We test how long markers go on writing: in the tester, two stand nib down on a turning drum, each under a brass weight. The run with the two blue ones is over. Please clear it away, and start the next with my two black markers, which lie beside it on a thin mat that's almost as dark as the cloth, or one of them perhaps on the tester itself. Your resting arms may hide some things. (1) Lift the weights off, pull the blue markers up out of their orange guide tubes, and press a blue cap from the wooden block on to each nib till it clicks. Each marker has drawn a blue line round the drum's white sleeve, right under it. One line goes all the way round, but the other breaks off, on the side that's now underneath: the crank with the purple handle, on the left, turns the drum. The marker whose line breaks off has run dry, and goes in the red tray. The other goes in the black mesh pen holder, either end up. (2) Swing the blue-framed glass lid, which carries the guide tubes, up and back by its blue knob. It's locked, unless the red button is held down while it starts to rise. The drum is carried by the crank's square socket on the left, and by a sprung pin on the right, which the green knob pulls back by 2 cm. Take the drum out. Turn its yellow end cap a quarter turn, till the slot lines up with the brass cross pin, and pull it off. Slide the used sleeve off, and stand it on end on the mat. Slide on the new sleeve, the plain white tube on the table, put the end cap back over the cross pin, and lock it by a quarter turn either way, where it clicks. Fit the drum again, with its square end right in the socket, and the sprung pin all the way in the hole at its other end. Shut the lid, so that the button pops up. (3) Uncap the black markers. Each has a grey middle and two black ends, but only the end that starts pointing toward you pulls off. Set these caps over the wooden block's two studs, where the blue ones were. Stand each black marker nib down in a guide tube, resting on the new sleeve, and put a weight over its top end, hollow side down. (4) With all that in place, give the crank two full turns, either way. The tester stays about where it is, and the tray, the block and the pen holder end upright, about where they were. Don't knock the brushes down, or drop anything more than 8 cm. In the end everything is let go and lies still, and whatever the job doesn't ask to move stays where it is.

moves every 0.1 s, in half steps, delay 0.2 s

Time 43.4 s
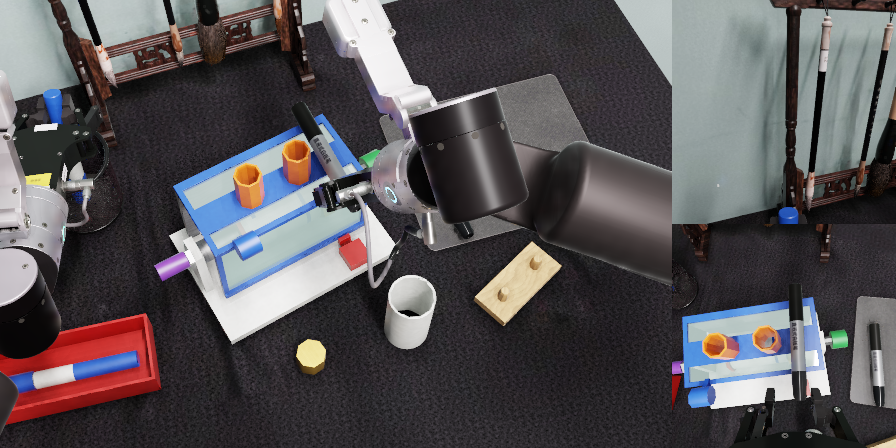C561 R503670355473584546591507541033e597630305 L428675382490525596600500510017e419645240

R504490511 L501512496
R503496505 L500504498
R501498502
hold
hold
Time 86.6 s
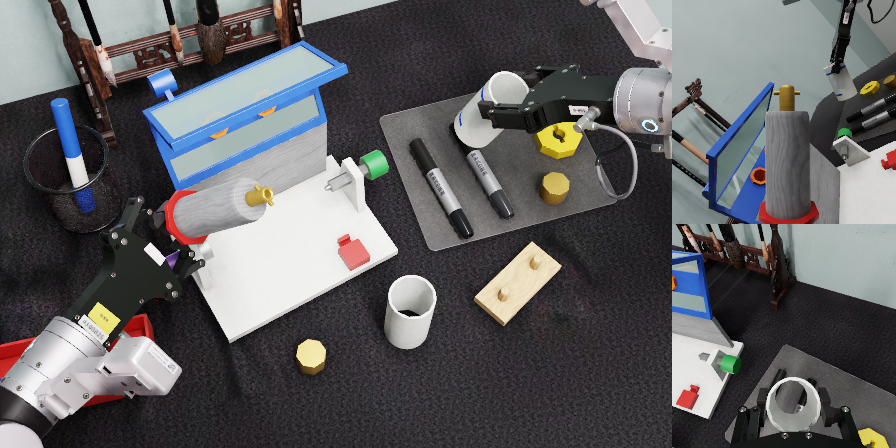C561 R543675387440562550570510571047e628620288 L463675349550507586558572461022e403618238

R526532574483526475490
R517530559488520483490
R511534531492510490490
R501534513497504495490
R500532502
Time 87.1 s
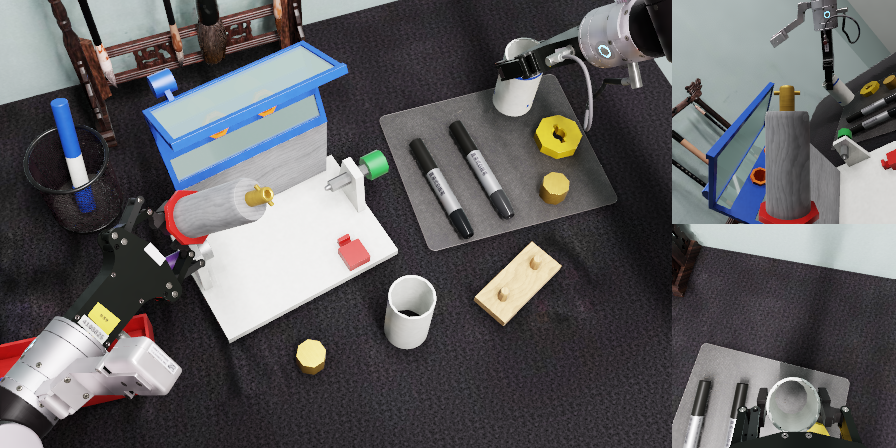C561 R552686405469581550586501551047e611623302 L463675349550507586558572461022e403618238

R498532500
R501526496
R499516494
R499510496
R499510496
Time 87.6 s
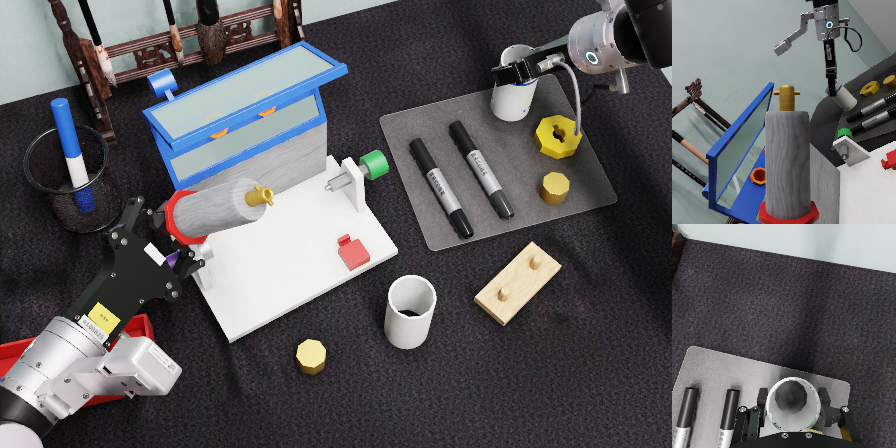C561 R552690407471582550586500550047e607624303 L463675349550507586558572461022e403618238

R499508496
R501508496
R500506498
R499504498
hold
hold
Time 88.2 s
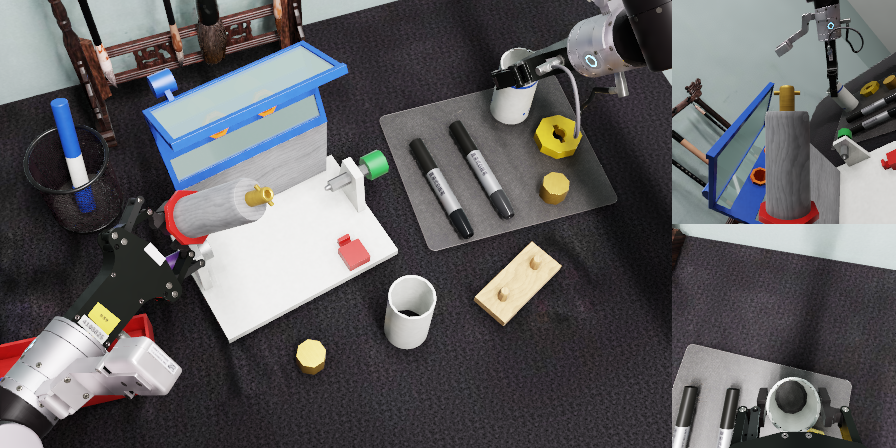C561 R552691406471582549586500550047e607624303 L463675349550507586558572461022e403618238

hold
hold
R500498500500500500520
R500500500500500500520
R500500500500500500518
R500500500500500500505
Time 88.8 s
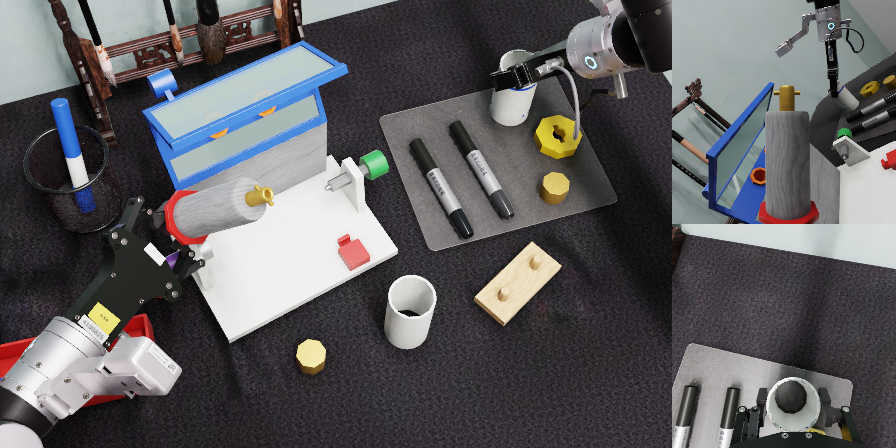C561 R552692406471582549586500550054e607624303 L463675349550507586558572461022e403618238

hold
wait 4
R503478497
R506454493
R505440487502498500500
R500432482502496500500
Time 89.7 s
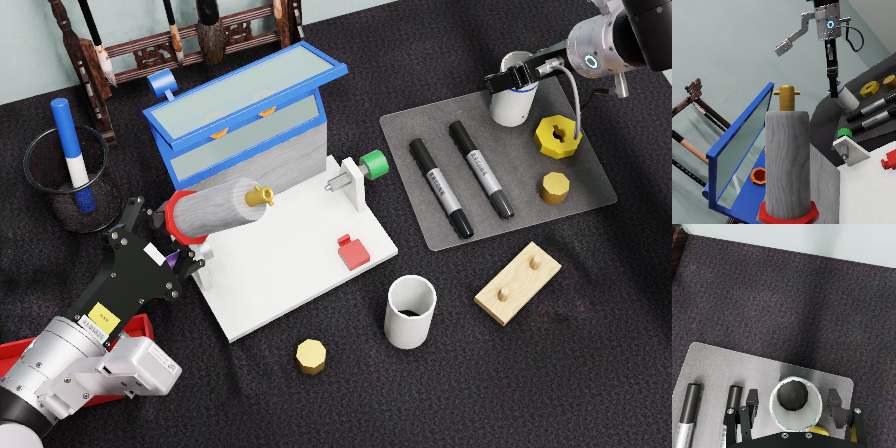C561 R552690405471582549586500550065e609624302 L463675349550507586558572461022e403618238

R483456451502488500500
R468476427502480500500
R454500390500474500500
R448504373500470500500e554484461
R444506362500466500500e552478463
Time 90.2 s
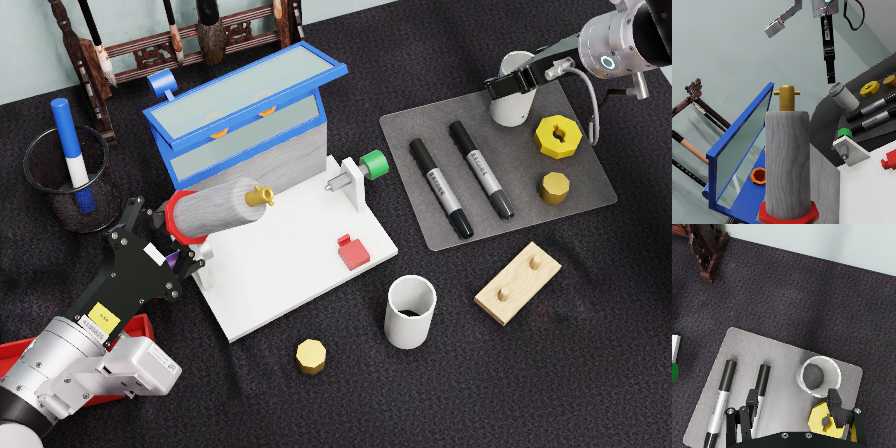C561 R548679393466582547581500559065e617621298 L463675349550507586558572461022e403618238

R448508362499466498500
R446506364499468498500
R444506363500468500500
R448506373500470500500
R456508383498472500500
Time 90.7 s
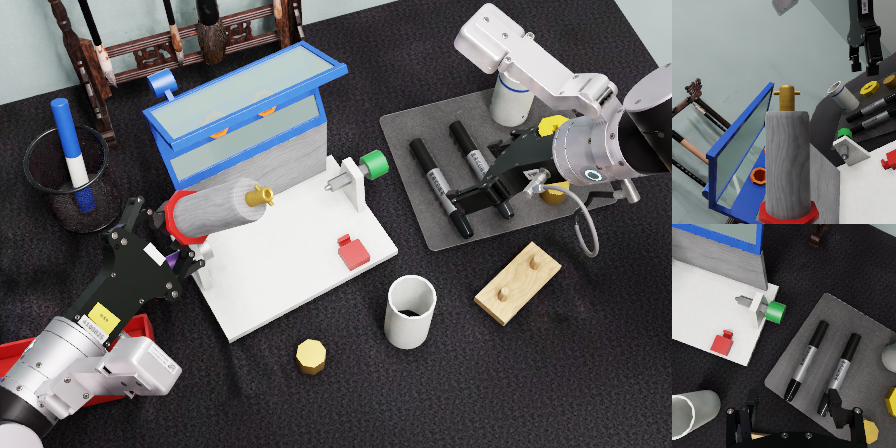C561 R533680360454581536561500579065e627618290 L463675349550507586558572461022e403618238

R462506407498478500500
R469504423498482500500
R479502448500488498500
R488504462500492498500
R494504480e501490502
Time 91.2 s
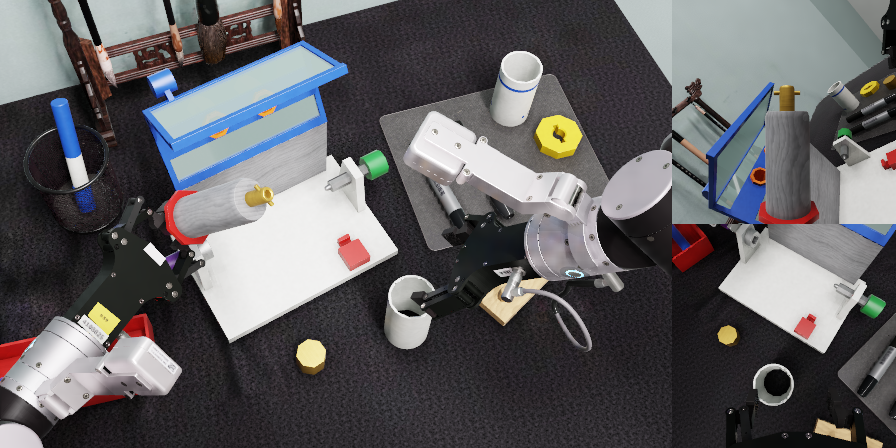C561 R522680336448581526544500590065e630617287 L463675349550507586558572461022e403618238

R500504492e501490502
R501498504
R501496504
R501496502
R499496504
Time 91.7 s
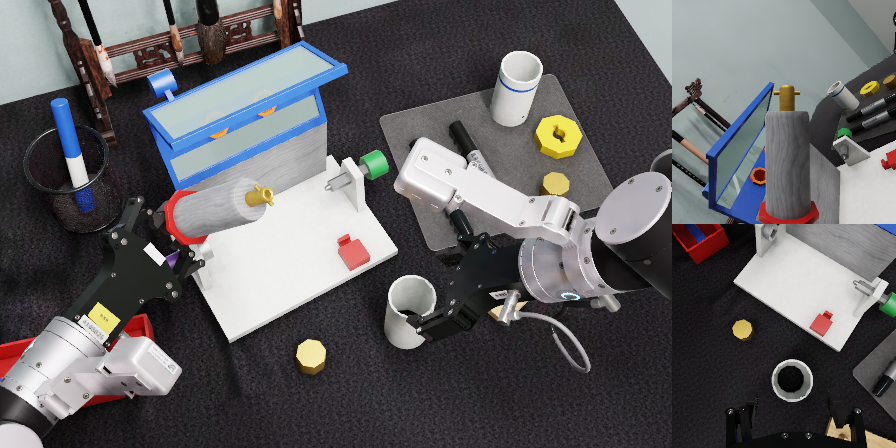C561 R521681332448582524542500591065e630617287 L463675349550507586558572461022e403618238

R500498502
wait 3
R493518503
R486536505
R481552504
R481558502
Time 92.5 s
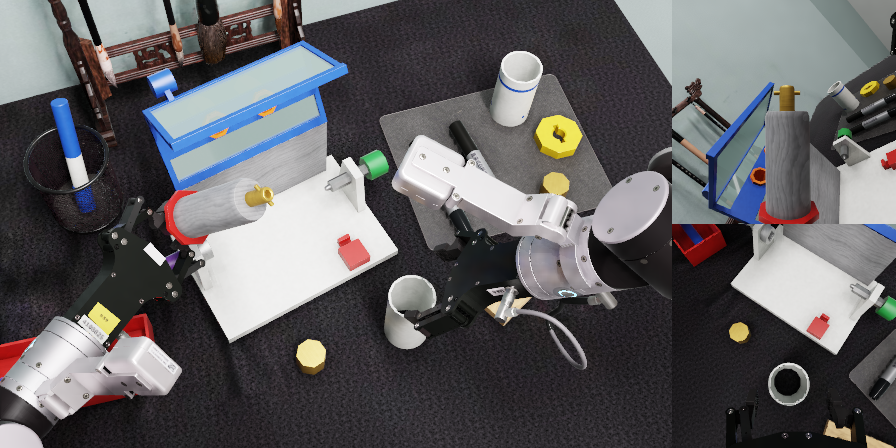C561 R520682334448581525542499591065e629617288 L463675349550507586558572461022e403618238

R485548501
R492538498
R497522497
R499512494
R501506496
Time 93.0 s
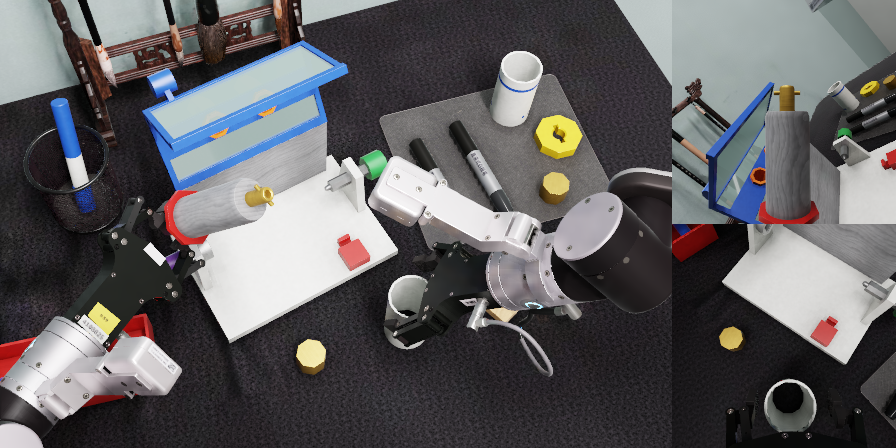C561 R517692335448582525542499591065e625622290 L463675349550507586558572461022e403618238

R501506496
R501506496
R501506496
R501504496
hold
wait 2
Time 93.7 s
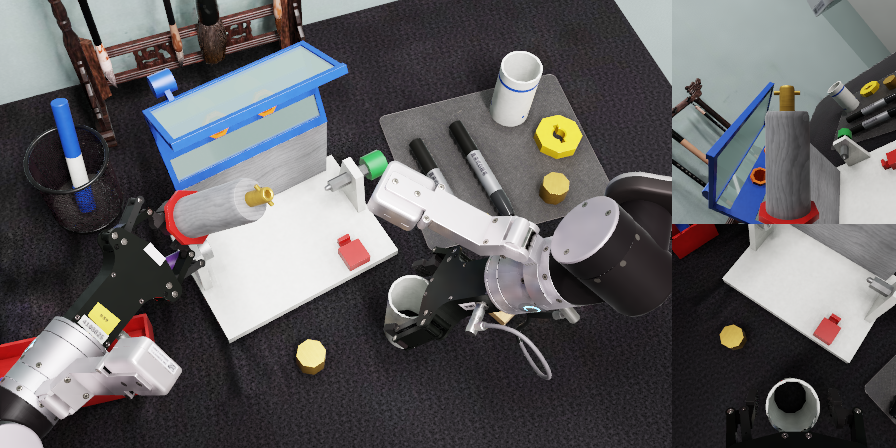C561 R517693335448582524542500591065e625623290 L463675349550507586558572461022e403618238

hold
R500500500500500500460
R500500500500500500460
R500498500500500500460
R500500500500500500460
R500500500500500500460
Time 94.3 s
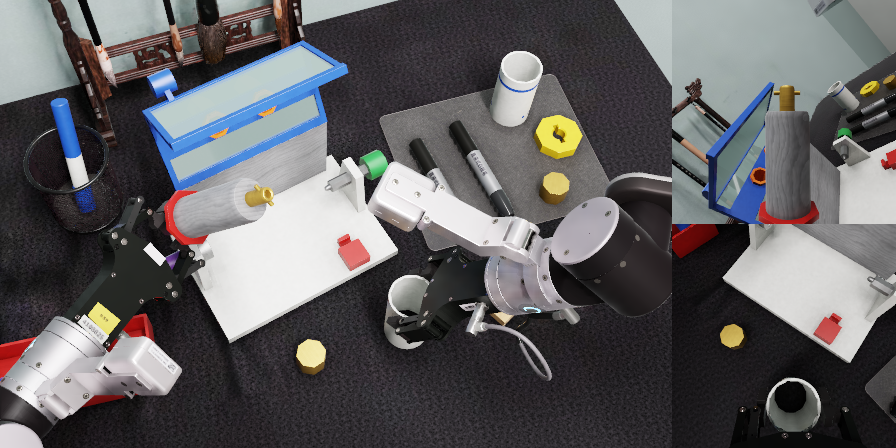C561 R517693335448582524542500591047e625623290 L463675349550507586558572461022e403618238

R500500500500500500460
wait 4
R500480500
R500460500
R491418510507500516490
R482388516509500531490
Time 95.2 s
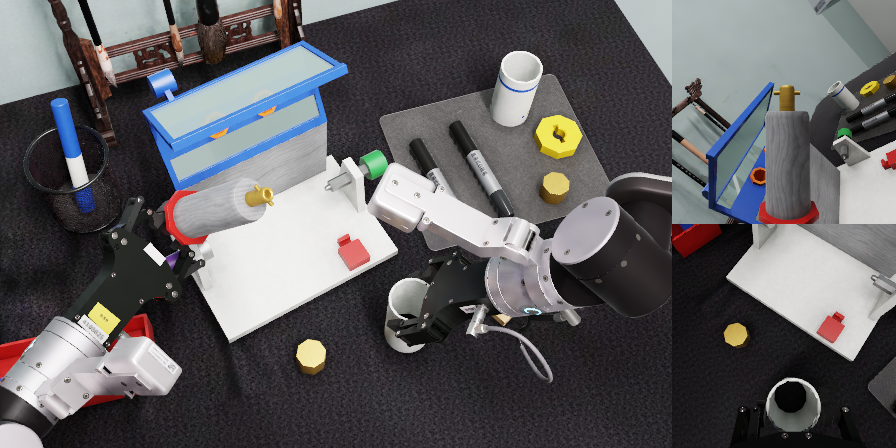C561 R517691333448582523542501591047e626622289 L463675349550507586558572461022e403618238

R475374517512502546490
R469368517515504557490
R473378510513504557490
R476388507512502554490
R478402507509500547490
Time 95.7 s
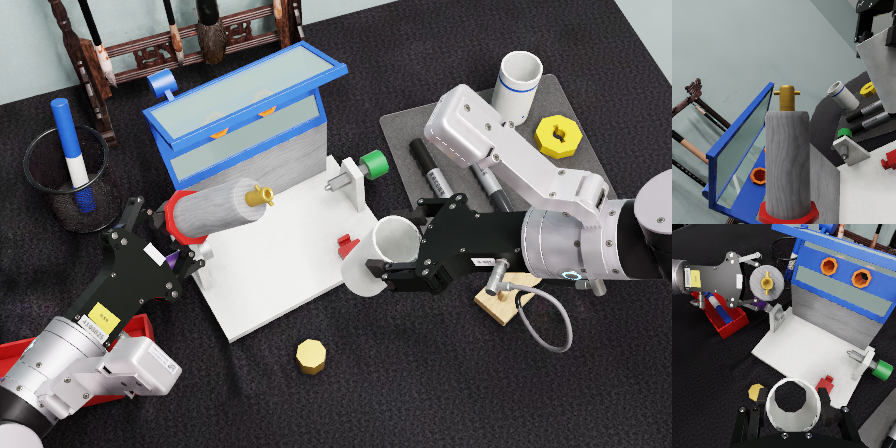C561 R510662337422555531541508591047e633615283 L463675349550507586558572461022e403618238

R480416506507502541490
R482432506507502532490
R485446505506500526490
R476476505504500517490
R471500508502500511490
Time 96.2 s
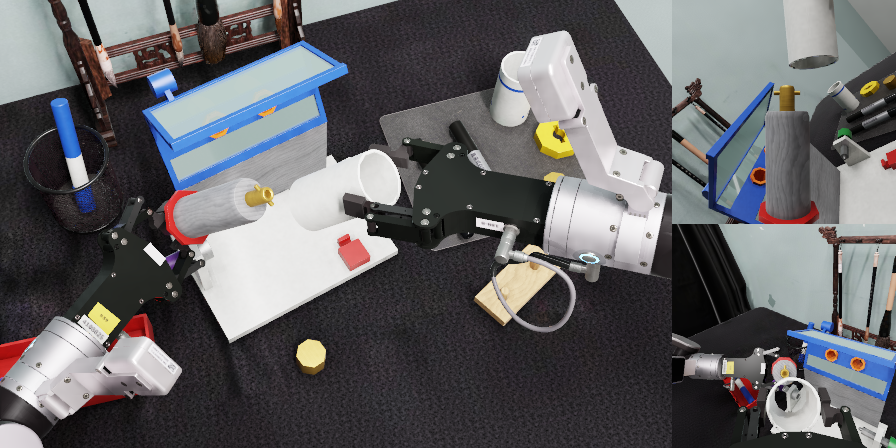C561 R504639338408520535538515591047e636614280 L463675349550507586558572461022e403618238

R465522508
R463532510
R470528507e474540514
R476522505e480532508
R489512504
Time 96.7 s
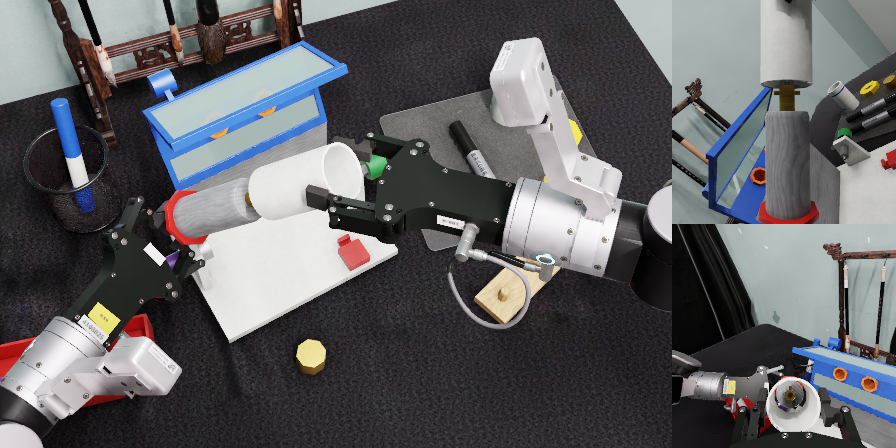C561 R496640340407513534536517592047e631621283 L463675349550507586558572461022e403618238

R497504503
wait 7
R498502500
R496504501
R491508502
R489510502
